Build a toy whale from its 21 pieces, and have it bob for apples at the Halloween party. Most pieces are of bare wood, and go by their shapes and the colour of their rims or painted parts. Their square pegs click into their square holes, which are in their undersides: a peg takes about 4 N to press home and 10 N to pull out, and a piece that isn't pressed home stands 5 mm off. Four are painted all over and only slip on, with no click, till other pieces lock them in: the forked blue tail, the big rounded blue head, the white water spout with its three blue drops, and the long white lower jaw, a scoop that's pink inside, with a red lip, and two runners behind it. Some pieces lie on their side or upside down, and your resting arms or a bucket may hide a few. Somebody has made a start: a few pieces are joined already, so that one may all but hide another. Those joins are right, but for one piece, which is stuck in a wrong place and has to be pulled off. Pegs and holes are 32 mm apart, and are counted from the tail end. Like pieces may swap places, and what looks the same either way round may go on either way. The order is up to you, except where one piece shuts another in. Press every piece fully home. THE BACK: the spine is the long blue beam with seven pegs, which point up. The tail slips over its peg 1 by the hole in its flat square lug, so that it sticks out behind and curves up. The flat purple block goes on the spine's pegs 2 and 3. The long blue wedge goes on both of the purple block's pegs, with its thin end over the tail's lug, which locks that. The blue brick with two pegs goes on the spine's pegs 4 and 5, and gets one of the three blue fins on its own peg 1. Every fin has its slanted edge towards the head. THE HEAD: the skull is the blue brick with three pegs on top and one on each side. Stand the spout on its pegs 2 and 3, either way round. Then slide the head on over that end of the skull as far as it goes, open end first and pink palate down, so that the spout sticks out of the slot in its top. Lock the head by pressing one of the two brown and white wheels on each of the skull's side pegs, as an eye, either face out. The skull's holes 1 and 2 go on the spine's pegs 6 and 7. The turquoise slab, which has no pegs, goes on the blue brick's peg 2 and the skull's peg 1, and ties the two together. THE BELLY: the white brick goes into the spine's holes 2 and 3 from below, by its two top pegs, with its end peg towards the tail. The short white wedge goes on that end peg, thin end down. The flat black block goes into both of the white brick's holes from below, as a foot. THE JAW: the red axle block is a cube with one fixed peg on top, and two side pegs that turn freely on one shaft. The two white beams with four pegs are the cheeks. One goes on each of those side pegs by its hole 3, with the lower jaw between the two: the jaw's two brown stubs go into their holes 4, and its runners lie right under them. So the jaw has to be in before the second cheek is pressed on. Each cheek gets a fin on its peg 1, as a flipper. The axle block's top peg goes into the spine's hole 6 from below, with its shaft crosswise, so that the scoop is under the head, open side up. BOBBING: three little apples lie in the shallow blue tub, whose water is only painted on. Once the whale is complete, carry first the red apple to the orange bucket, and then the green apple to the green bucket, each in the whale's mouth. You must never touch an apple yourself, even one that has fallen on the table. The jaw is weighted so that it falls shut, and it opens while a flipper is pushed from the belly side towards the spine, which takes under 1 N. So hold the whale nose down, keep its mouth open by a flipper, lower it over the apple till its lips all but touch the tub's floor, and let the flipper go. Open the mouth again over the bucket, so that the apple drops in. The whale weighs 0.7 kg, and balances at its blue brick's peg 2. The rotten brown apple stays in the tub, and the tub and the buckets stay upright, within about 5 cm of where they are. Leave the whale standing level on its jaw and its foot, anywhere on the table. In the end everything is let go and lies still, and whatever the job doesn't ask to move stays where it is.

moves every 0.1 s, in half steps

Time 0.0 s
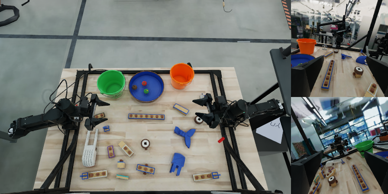C564 R549693332403481512504536593080 L446705330600499500500486401080

R495502491502496487500 L503498489493504511500
R490504483505492474500 L504498476487508524500
R493502485505492478500 L504496479489508521500
R493504485505492478500 L503498482489506521500
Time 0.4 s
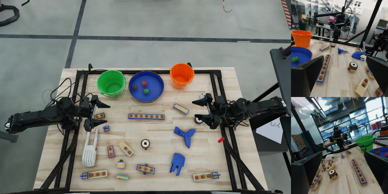C564 R548693329400493507505532595080 L446704326599511495498479402080

R491508482504492472500 L503498477489508525500
R493504485503494477500 L501498478491506520500
R496508486503494477500 L502498480492504521500
R497510483507492473500 L501500474492506526500
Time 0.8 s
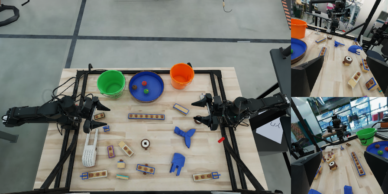C564 R547695326401510503505529596080 L446704322596526490497473404080

R498506485505492478500 L499498479494506520500
R498508485504492476500 L498500480495506522500
R499508482504492472500 L498500478495506526500
R500506488504494479500 L498498480496506521500
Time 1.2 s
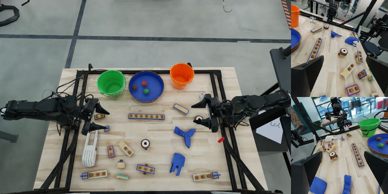C564 R547696323404526498504525597080 L446703317590541484497468405080

R502508487505494478500 L496500481497504523500
R502510485506494471500 L494498475498504527500
R502506487504494476500 L496498477498504520500
R503508489504494476500 L494500483501504521500
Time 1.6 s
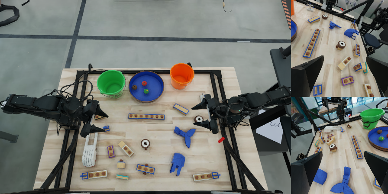C564 R547697320409542495504521598080 L445703313582554481500467406080

R505510485505492474500 L491498477502506527500
R506506487505494478500 L493498481501504521500
R506506487504494476500 L492498484502502520500
R508508486506494471500 L489498478506504525500
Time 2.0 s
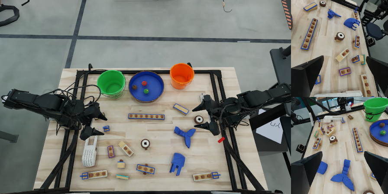C564 R548699318418556493503517599080 L443704309570568479502469405080

R507506491505496478500 L491496482505504520500
R508506490505494478500 L490498483505504520500
R512508488506494471500 L488498479507504524500
R510504489504496476500 L490498483507504519500
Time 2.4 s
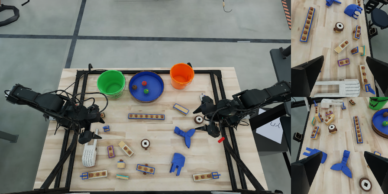C564 R550701315430571492502512599080 L441703305558579480503474404080

R510504489504496479500 L492496486508502516500
R511504491504496476500 L489498486510502520500
R511504491504494476500 L488496484509504518500
R511504491505496478500 L489494486508504516500
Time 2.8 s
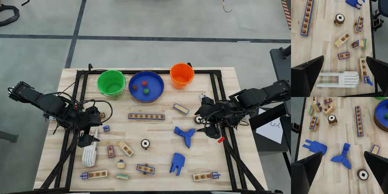C564 R552701313442581493501509600080 L439702302547587484504480402080

R512504493506496480500 L489494486509504515500
R512502493505498481500 L488496488511502514500
R509500495504498484500 L490498492509502511500
R509500495504496484500 L492496491506502510500
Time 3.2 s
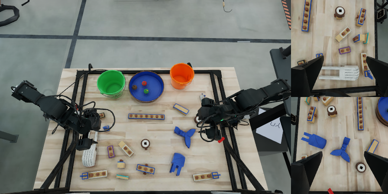C564 R554701312452588495500506600080 L437701300539592489503486401080

R509500495503498486500 L492494491508502509500
R510502497503498486500 L493496492508502509500
R508502498504498488500 L494498494507502508500
R508502498504498488500 L494496494506502506500
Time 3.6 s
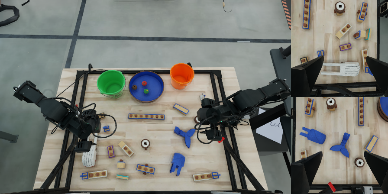C564 R556701311460591496498503600080 L436700298533594492502491400080

R507500496503498489500 L492498495507502508500
R505502497500498493500 L495498496503500505500
R505500497502498492500 L498498497505500504500
R508500498503498489500 L497496495505502504500
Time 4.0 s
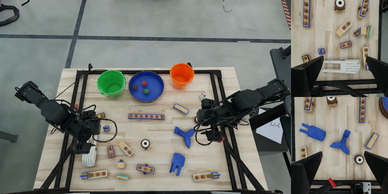C564 R557701311465594497497502600080 L435700297529595495501495400080

R508500498503500489500 L494496494508502505500
R508500498503500489500 L492496495506502506500
R507500496503498489500 L494496494506502506500
R505500497503498489500 L495496496508502505500
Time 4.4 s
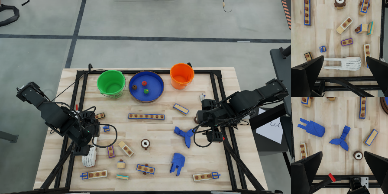C564 R558701310472596499497501600080 L434699296525597499500499400080

R505500497503498489500 L494496494508502505500
R506500499503500493500 L496498498505500504500
hold
hold
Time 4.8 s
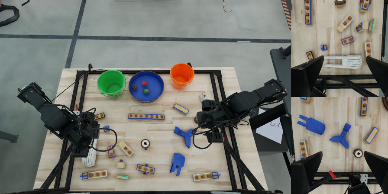C564 R559701309475597499496500600080 L433699296523597502499502400080

hold
hold
L509504499
L537514499
L575530501501500502500
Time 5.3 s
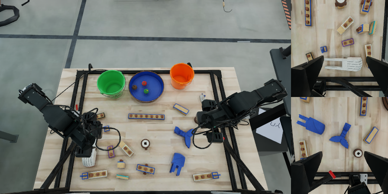C564 R559701310475597499496500600080 L438701296523597502500502400080

L609548511
L635566531
L651582556500502500500
L654596585
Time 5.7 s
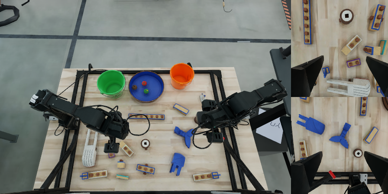C564 R559701310475597500496500600080 L464715304522598501499502400080

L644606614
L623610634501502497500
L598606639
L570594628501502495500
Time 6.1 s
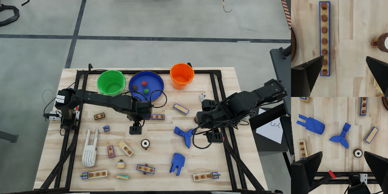C564 R559701310475597500496500600080 L487737330523597501498501400080

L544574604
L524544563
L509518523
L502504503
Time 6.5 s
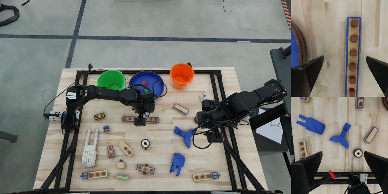C564 R559701310475597500496499600080 L491745341524597500498501400080

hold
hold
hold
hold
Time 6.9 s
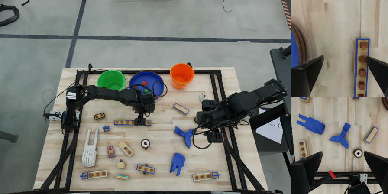C564 R559701310475597500496499600080 L491745341524597500498501400080

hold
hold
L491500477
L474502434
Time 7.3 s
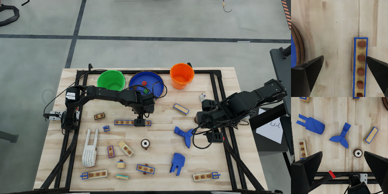C564 R559701310475597500496499600080 L490745337524597500498501400080

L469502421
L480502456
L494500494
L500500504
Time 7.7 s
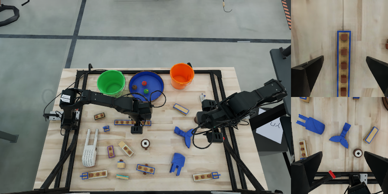C564 R559701310475597500496499600080 L486745330524597500498501400080

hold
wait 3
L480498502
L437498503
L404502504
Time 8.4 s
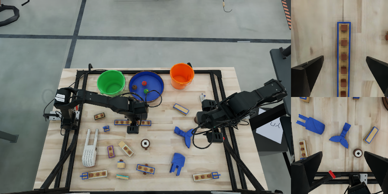C564 R559701310475597500496499600080 L479745330524597500498501400080

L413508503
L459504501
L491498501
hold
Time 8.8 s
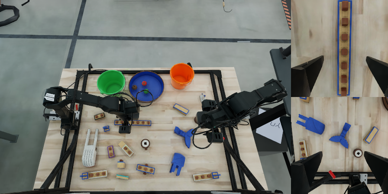C564 R559701310475597500496499600080 L470745330524597501498501400080

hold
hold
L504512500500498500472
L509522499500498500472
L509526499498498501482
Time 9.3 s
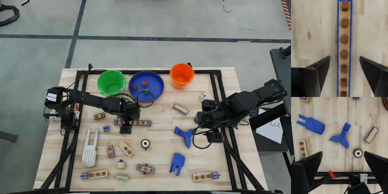C564 R559701310475597500496499600080 L472748330524597501498501400054

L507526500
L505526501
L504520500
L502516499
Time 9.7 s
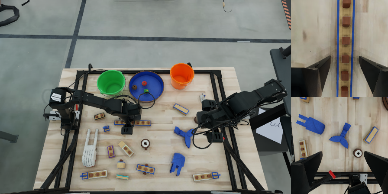C564 R559701310475597500496499600080 L473752330524597500499501400052

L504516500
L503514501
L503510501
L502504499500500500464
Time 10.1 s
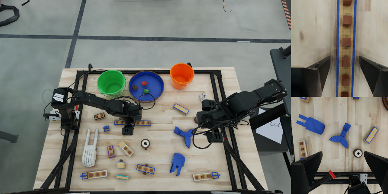C564 R559701310475597500496499600080 L473754330524597500499501400046

L499502498500500500464
L500500500500500500476
L500502500500500500485
L500500500500500500485
L498502501500500500485
L491472501
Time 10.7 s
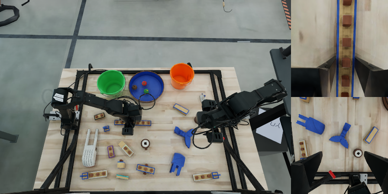C564 R559701310475597500496499600080 L473754330524597500499501400031

L481444500
L491454501
L496484500
hold
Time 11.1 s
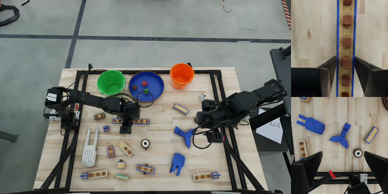C564 R559701310475597500496499600080 L471747330524597500499501400031

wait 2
L498500501501502502490
L495500503501508502490
L490502506501518502490
L481506511502526503490
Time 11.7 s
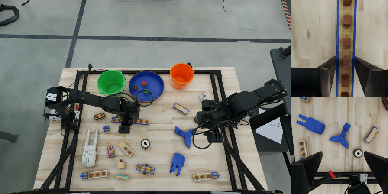C564 R559701310475597500496499600080 L470748331523597499491501400031

L475508513503532505490
L471508513502538503490
L466506513502542503490
L466506513501544502490
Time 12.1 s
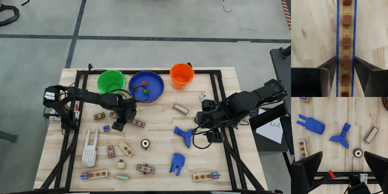C564 R559701310475597500496499600080 L464749333520598493465501406031

L467506511501544502490
L468506510500544500490
L467506508499542498490
L469504507499540498490
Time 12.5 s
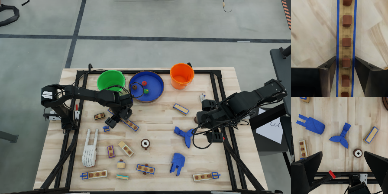C564 R559701310475597500496499600080 L458750335518597486439500421031

L473504505499536498490
L479502503499530498490
L483502503499520498490
L491500501499512498490
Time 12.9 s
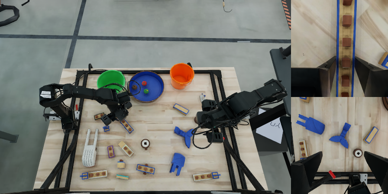C564 R559701310475597500496499600080 L455750335517597482426500433031

L494502501
hold
hold
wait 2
L504510500
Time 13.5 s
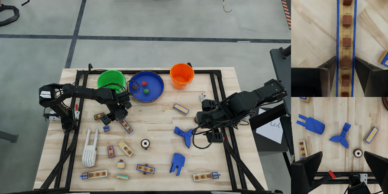C564 R559701310475597500496499600080 L454750335517597481425500434031

L506522499501500497490
L504522500
L501518502
L500510500
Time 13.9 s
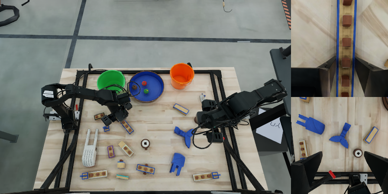C564 R559701310475597500496499600080 L455754335518597482425501434031

L499508498
L500506500500500500519
L498504501499500503519
L498502501499500503515
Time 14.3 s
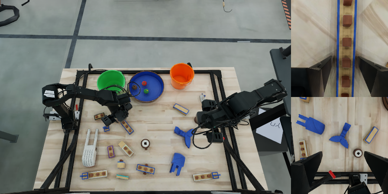C564 R559701310475597500496499600080 L455755335517597481425501434048

hold
hold
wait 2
L498490501
L496480505
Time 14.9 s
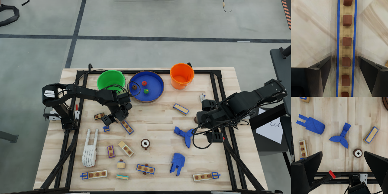C564 R559701310475597500496499600080 L455754336517597481425500434049

L496474505
L496474505
L496472505
L494472506
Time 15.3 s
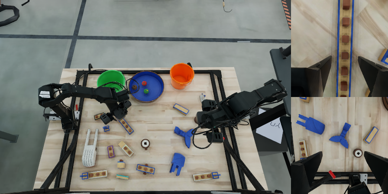C564 R559701310475597500496499600080 L454748337517597481425500434049

L497452502501500497484
L500434500501500497484
L500454500500500500489
L500484500
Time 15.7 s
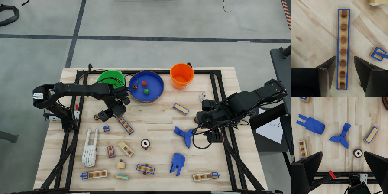C564 R559701310475597500496499600080 L453739337517597481425501434033

hold
hold
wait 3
L494500487500504500500
L482496455500516500500
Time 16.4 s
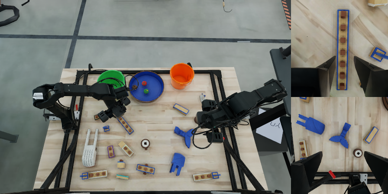C564 R559701310475597500496499600080 L453739335517597481423501436033

L463494415500530500500
L441494386500544500500
L417498377501552502500
L400502385501554502500
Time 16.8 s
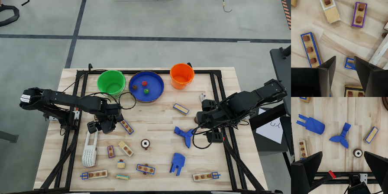C564 R559701310475597500496499600080 L440738313510597477407501462033

L394508405501554502500
L399512430501548502500
L418510453500538500500
L450506474500524500500
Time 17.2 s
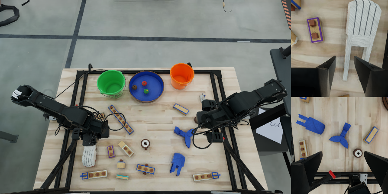C564 R559701310475597500496499600080 L423740300503597475400501492033

L479504492500510500500
L496500498
hold
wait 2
L502512499
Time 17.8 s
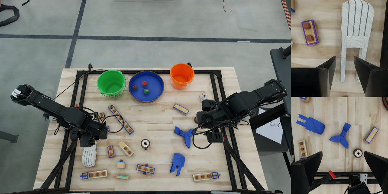C564 R559701310475597500496499600080 L421740299502597475400501494033

L501524497
L500532496501502502500
L501520497
L501518495
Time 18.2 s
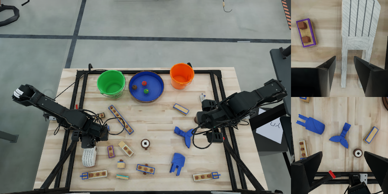C564 R559701310475597500496499600080 L421745298501597475400500495033

L500524493
L498520497
L499514498
L501514497
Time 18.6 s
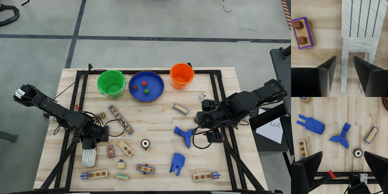C564 R559701310475597500496499600080 L421748298501597475400500495033

L500514496
L499510498
L500506500500500500468
L500502500500500500468
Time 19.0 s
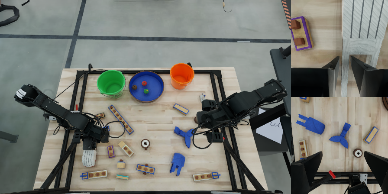C564 R559701310475597500496499600080 L421750297502597475400500495016

L500500500501500502480
L498500501501500502489
L500500500500500500489
L500500500500500500489
